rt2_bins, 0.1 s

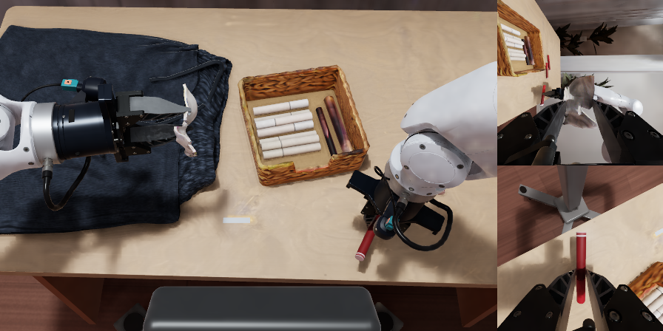R 334 -183 63, -3 16 -99, 49 87 12, 13. L 388 94 274, 14 -99 -8, 2 -8 100, 38. Camera 8 3 851, 48 1 -88, 0 -100 -1

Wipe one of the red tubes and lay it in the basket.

0 131 135 137 140 131 120 255 128 128 128 128 128 128 255
